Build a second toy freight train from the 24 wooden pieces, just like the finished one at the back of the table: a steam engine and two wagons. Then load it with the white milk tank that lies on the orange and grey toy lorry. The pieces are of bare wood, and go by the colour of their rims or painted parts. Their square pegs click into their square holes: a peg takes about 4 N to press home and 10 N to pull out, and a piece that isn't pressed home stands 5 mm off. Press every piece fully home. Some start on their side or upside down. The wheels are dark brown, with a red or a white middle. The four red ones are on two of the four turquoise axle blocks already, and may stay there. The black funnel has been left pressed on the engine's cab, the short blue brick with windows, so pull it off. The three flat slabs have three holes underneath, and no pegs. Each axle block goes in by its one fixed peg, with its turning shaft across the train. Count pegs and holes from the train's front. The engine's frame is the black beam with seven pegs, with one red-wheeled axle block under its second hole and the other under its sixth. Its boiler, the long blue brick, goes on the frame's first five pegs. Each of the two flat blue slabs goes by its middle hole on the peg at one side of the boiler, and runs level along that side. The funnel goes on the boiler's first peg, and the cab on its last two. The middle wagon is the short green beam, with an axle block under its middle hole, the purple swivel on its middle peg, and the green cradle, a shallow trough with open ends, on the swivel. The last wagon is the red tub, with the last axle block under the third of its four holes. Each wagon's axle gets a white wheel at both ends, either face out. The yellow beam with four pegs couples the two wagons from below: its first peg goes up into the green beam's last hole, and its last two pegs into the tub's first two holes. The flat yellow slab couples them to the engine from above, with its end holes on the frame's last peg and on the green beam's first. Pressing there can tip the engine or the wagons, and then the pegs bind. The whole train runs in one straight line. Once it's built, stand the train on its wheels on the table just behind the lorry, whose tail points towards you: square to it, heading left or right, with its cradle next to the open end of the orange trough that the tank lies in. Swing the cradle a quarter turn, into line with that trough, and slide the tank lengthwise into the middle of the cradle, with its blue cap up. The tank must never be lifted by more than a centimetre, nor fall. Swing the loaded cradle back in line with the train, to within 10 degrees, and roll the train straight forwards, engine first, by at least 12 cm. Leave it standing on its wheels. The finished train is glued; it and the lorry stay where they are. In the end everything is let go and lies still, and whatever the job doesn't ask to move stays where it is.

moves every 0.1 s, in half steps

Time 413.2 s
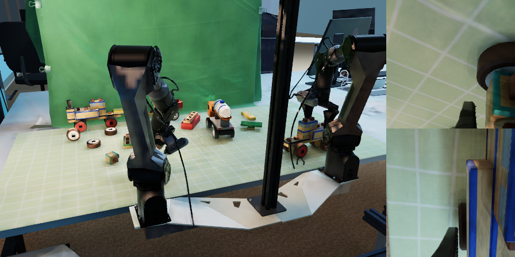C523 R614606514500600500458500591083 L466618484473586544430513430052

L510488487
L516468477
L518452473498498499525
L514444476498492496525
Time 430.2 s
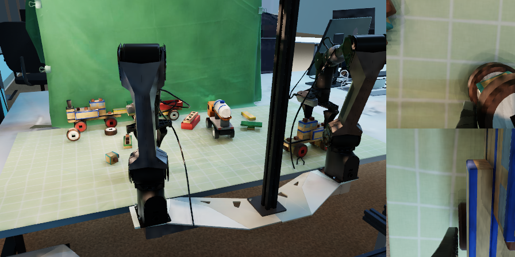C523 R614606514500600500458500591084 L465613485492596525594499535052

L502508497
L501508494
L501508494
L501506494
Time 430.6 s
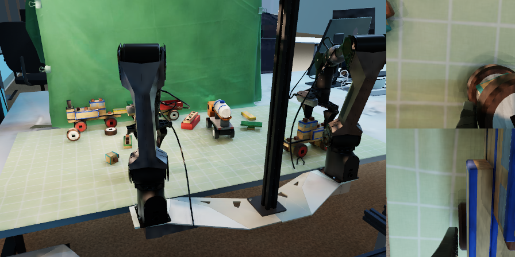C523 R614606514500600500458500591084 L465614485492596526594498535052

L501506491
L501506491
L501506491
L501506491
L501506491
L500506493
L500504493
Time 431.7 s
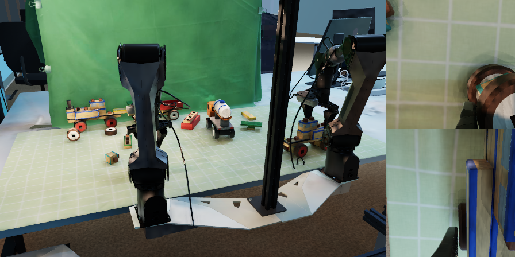C523 R614606514500600500458500591084 L465614485492596526593498536052

L501504494
L501504494
L501504494
L500504493
L501512491493500500490
L500518488490500501490
L499524481487500502490
L500530477486500501490
L500534472484500500490
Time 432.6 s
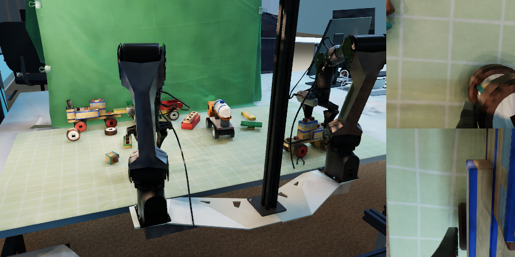C523 R614606514500600500458500591084 L465615485491596525593500536052

L501536470482500499490
L501534470482500499490
L502528473485500498490
L502528473487500499490
L501528475487500499490
L502518485491500499490
L501510494496500500490
L500502500500500500490
L500500504502500501490
L501498503
L501492503
L499490502
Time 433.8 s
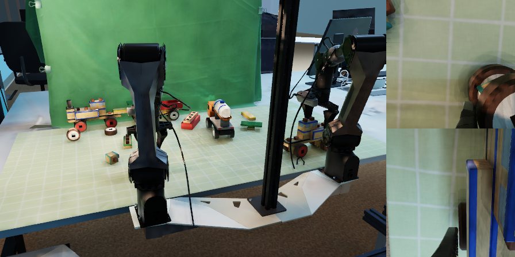C523 R614606514500600500458500591084 L465615485491596525593500536052

L499488502
L501488503
L500488504
L500490504
L500490504
L500488504
L500488504
L500490504
L500490504
L500488504
L500488504
L500490504
L500490504
L500488504
L500486504
L500482504
L500480504
L501476505
L501476510
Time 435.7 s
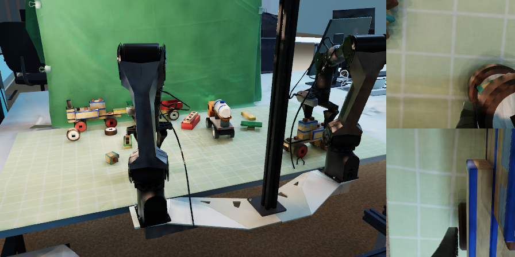C523 R614606514500600500458500591084 L465615483490597523593501536052

L500478512
L501480514505502499490
L501480514507502500490
L503480515507500500490
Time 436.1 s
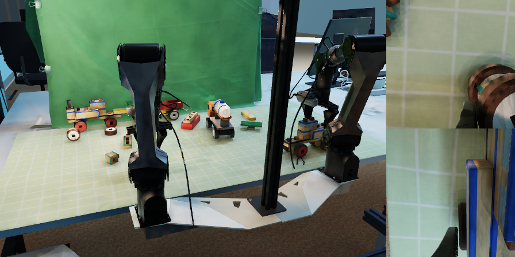C523 R614606514500600500458500591084 L465614483490597522593501536052

L503480515507500500490
L501480514505500499490
L501480514505500499490
L501480514505500499490
L501482514507500500490
L501482514507500500490
L501482514505500499490
L501482514505500499490
L501482514505500499490
L501482514507500500490
L503490515507500500490
L501496514505500499490
L501504514505502499490
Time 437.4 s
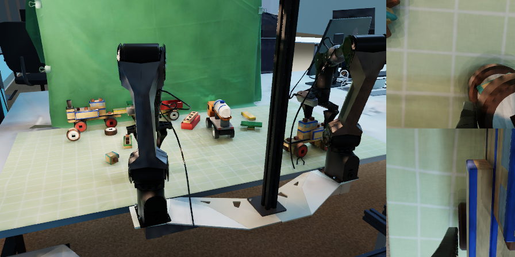C523 R614606514500600500458500591084 L465614483490597522593501536052

L501510514505502499490
L501506514505500499490
L504504514505500499490
L504504514505500499522
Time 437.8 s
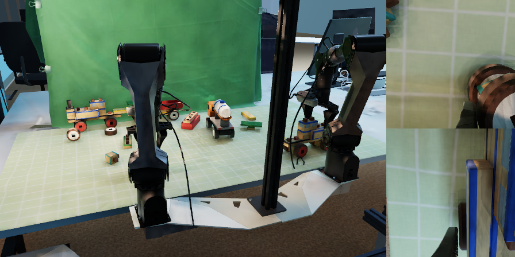C523 R614606514500600500458500591084 L465615483490597522593501536054

L501504514505502499522
L501502514505500499515
L500496512
L500494512
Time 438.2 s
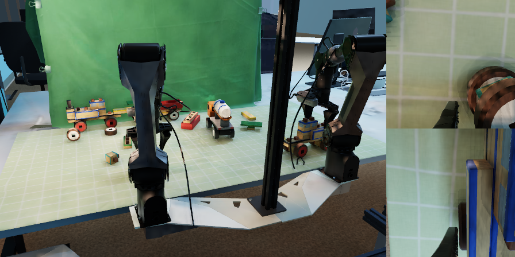C523 R614606514500600500458500591084 L465616483491597523594501535072

L500494512
L502494513
L503472506
L505448499
L504434489507498504506
L504428481508498507506
L501450475518496517500
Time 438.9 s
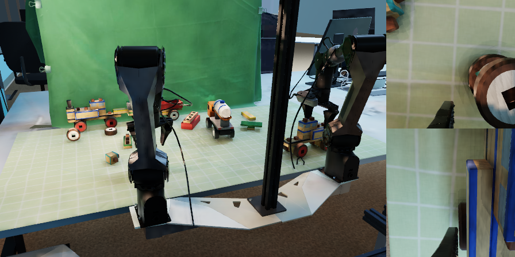C523 R614606514500600500458500591084 L465609480488596525593502536078

L494468475526494522500
L492484482523494520500
L494490490532496516500
L498490496539500516500
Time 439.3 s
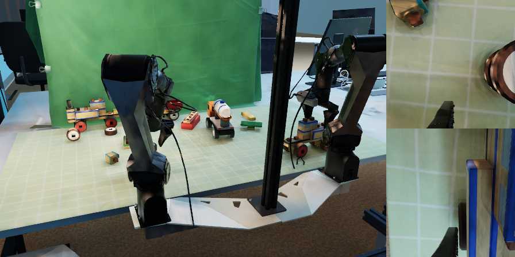C523 R614606514500600500458500591084 L464608475476590535592510539078

L501490503535502511500
L507488508538506506500
L514486508543510502500
L514488508538508499500
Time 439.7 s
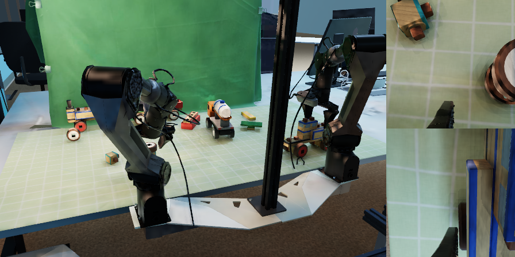C523 R614606514500600500458500591084 L464608474472580552592507538078

L516488509533508496500
L519488511531510495500
L519488511526510495500
L515488511517508494500
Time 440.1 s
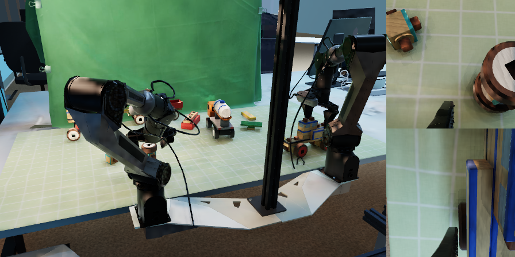C523 R614606514500600500458500591084 L466608474476572565594501534078

L510486511509504496500
L508486509506502497500
L507488508
L505488507
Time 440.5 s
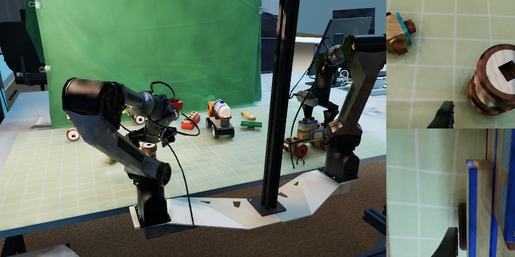C523 R614606514500600500458500591084 L467608474477571566594499533078

L503488506
L504490505
L504490505
L501490505
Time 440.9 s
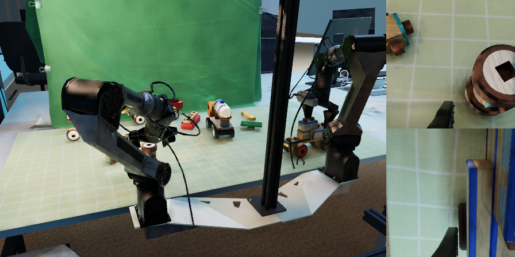C523 R614606514500600500458500591084 L467608474478571567594499533078

L501490505
L501490505
L501490505
L500490504
L500490504
L500490504
L496498519
L492506530
L493512535
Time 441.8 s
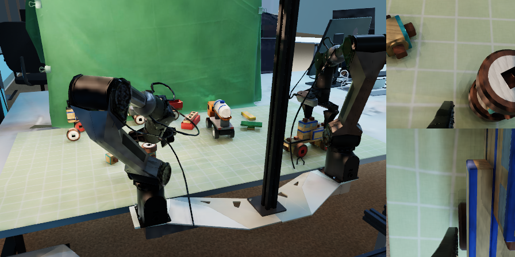C523 R614606514500600500458500591084 L466609476477571566594499534078

L499506530
L501504526
L500504523
L500506521
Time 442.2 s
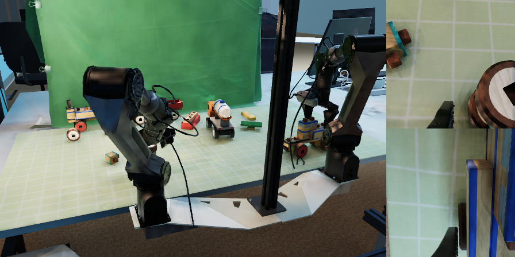C523 R614606514500600500458500591084 L465611480477571567594499533078

L500506521
L499504518
L499504518
L499504518
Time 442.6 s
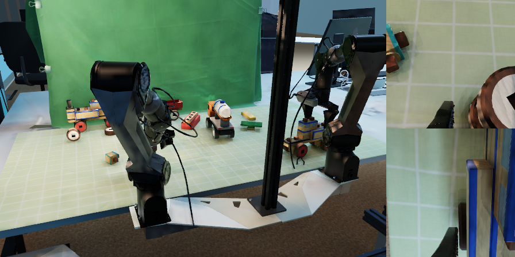C523 R614606514500600500458500591084 L465613481477571567594499533078

L500502516
L502498513
L501496510
L500494507
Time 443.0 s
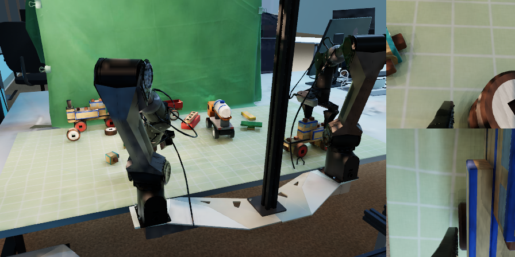C523 R614606514500600500458500591084 L464614482478571567595499533078

L500494507
L501494505
L501494505
L501494505
L500494507
L500494507
L503494506
L503494506
L500494507
L500494507
L503494506502500501462
L503494506502500501461
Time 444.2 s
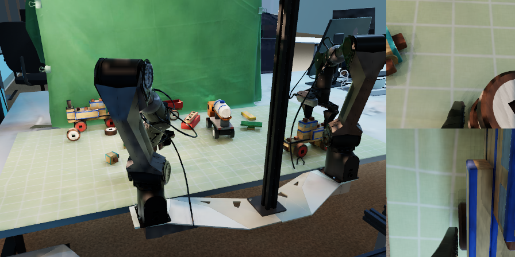C523 R614606514500600500458500591084 L465614482478571567595499533058

L500494507502500501475
L499494506502498501489
L499494506500498500489
L499494506500498500489
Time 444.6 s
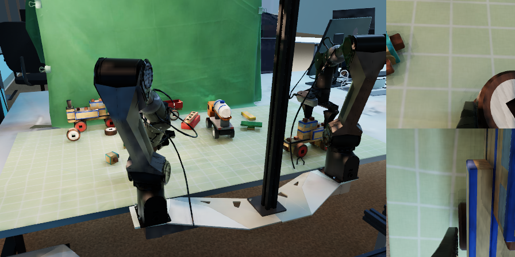C523 R614606514500600500458500591084 L465614483478570567595499532051

L499494506
L499494506
L499494506
L499494506
L499494506
L499494506
L499494506
L499494506
L499494506
L499494506
L499494506
L499494506
L499494506
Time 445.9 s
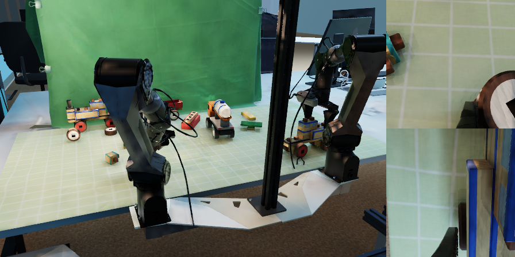C523 R614606514500600500458500591084 L465614483478571567594499533051

L499494506
L498494503
L498494503
L498494503
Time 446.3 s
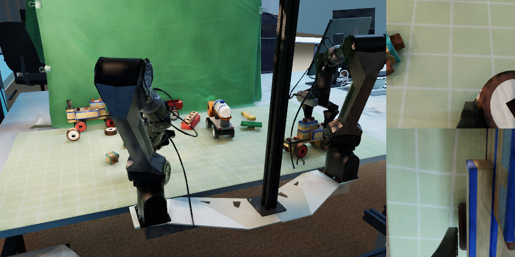C523 R614606514500600500458500591084 L465614483478571567594499533051

L498474503
L497454505
L490442501500490496490
L483432497499480490490
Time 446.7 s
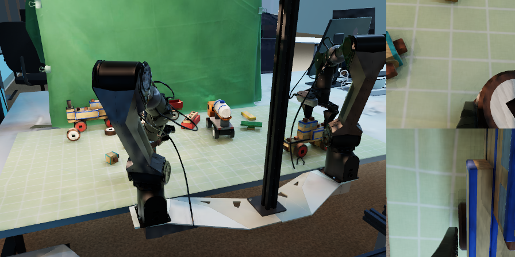C523 R614606514500600500458500591084 L465609483477573565594498535051

L479442488494470483490
L480452483490464478490
L491462479487464471490
L502462476487466467490
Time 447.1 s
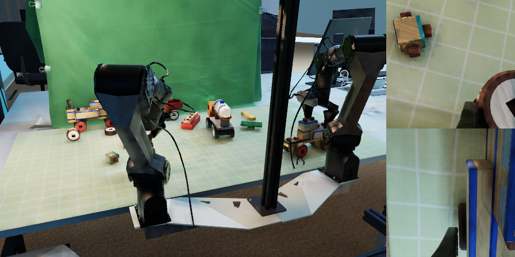C523 R614606514500600500458500591084 L462602480475580554584491554051

L520460477487474462490
L532458477487478458490
L549452480489486455490
L559446479490490453490
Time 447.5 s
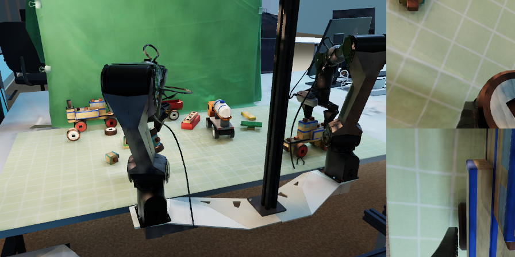C523 R614606514500600500458500591084 L468597476488589543573478565051

L570448483491498451490
L576454484491502451490
L579472488491506451490
L578490490490506453490
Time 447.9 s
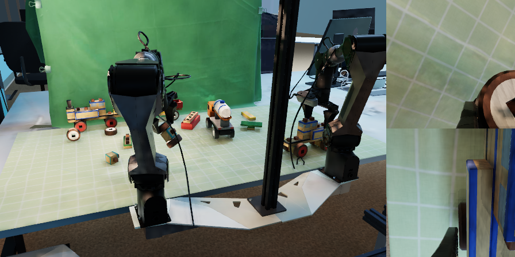C523 R614606514500600500458500591084 L479591473513592537565464567051

L573514494488504454490
L569532496486500452490
L563546495483496453490
L559552495483492453490
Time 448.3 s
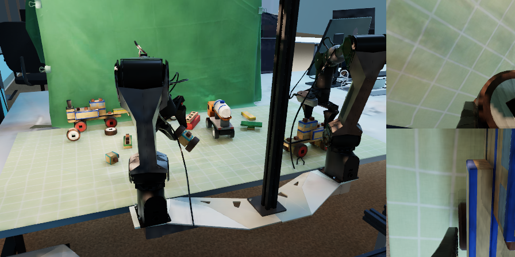C523 R614606514500600500458500591084 L491597471537589527554455571051

L552546502487484455490
L546544508488480456490
L539538513489474459490
L533536515489472459490
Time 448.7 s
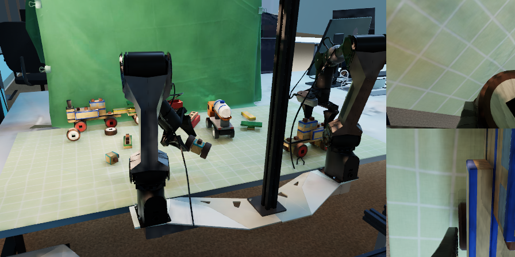C523 R614606514500600500458500591084 L499605471556580523535453581051

L526534515490468462490
L519534516491464464490
L512532516490460469490
L505532515489460471490
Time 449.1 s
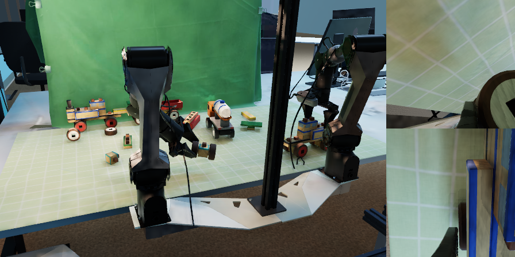C523 R614606514500600500458500591084 L502611472566569529509455589051

L501538514491466479490
L497542512495472485490
L494532510498482492490
L494528506499490497490
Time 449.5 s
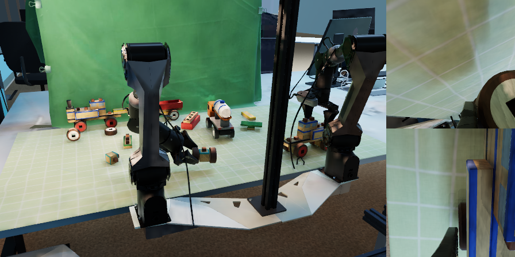C523 R614606514500600500458500591084 L502617474568565535493458591051

L495526504
L497526501
L497520501
L498518499
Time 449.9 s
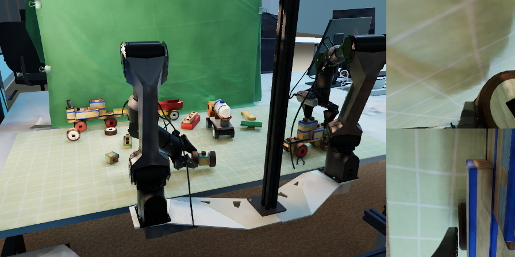C523 R614606514500600500458500591084 L502620474567565535492458591051

L498518499
L499516497
L498516499
L498518499
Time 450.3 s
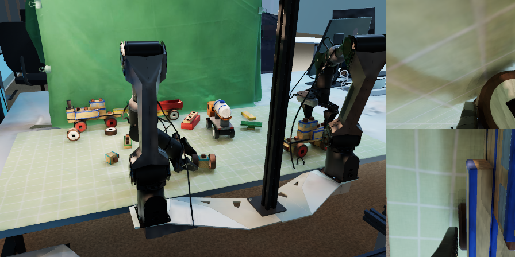C523 R614606514500600500458500591084 L502623474567565536492458591051

L498514499
L498508499
L498506496
L499506495
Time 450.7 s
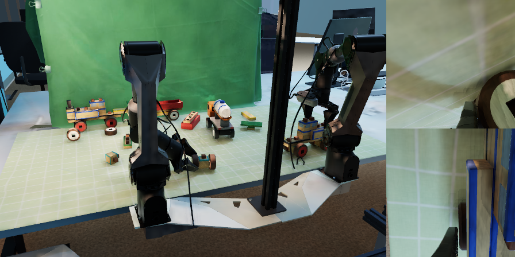C523 R614606514500600500458500591084 L502623475568564537491457590051

L499506495
L499506495
L497506494
L497506494
L499506495
L499506495
L499506495
L499506495
L497506494
L498506496499500502522
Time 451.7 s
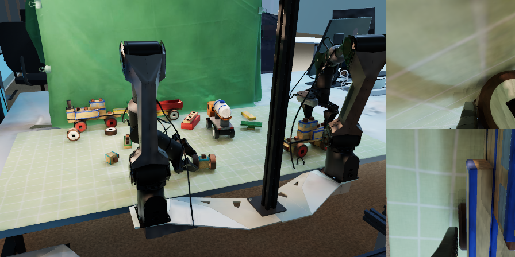C523 R614606514500600500458500591084 L502624475567564537491458590054

L498506496499500502522
L498504496499500502515
hold
hold
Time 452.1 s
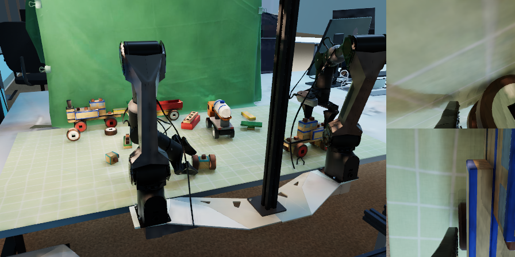C523 R614606514500600500458500591084 L502624474567564537490458590071

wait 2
L483486490
L468472484
L457462479499502502506
L458452480500506500506
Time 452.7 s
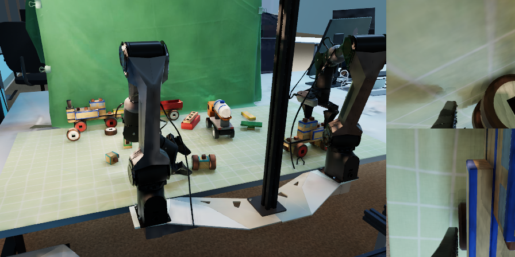C523 R614606514500600500458500591084 L496622471565567536492459591075

L454460496497516510500
L449472508493524519500
L440484520490526529500
L432490525490526533500
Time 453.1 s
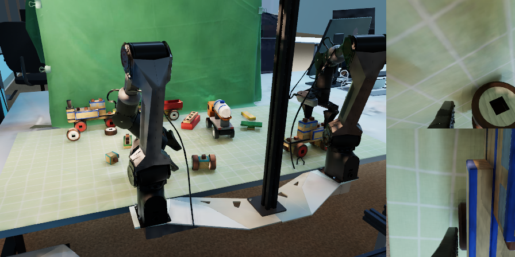C523 R614606514500600500458500591084 L487619473559576527507462592077

L427492529488524537500
L423492534490520538500
L446490524492514525500
L444488528494510526500
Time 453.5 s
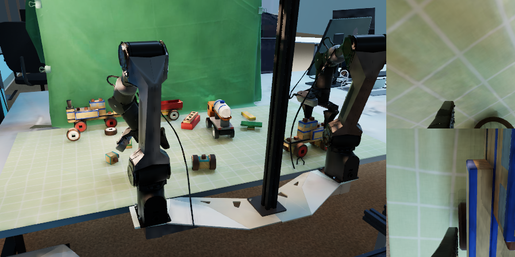C523 R614606514500600500458500591084 L475619477545588517524469592077

L439486534495510529500
L444484532496508527500
L439480536497506529500
L435478541498504531500
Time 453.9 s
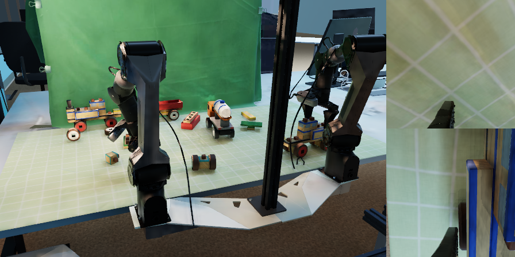C523 R614606514500600500458500591084 L466618482531594514533476591077

L439478541499504530500
L435474543501502531500
L432472546501500533500
L434472545502500532500
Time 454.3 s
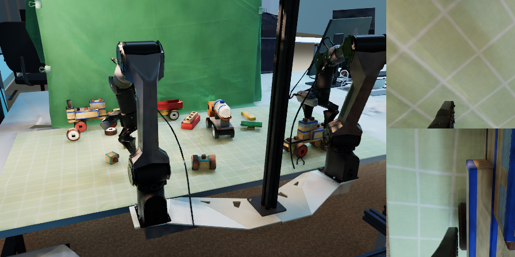C523 R614606514500600500458500591084 L455615488515598512538483591077

L432474549504500533500
L428478555505500535500
L434480554506498534500
L431486559508498535500
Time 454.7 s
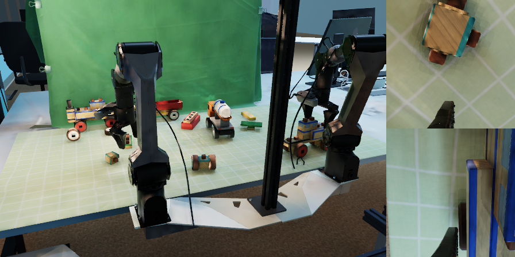C523 R614606514500600500458500591084 L445613495497599513541490590077

L430490564508498535500
L433492563509500533500
L436492569511502532500
L438492575513504533500
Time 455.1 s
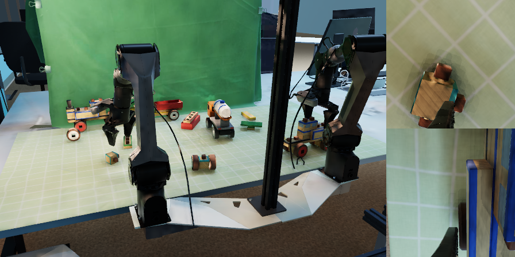C523 R614606514500600500458500591084 L435615503481597515544495590077

L442492575513504533500
L445492582516506532500
L450492586516508532500
L453490588517508531500
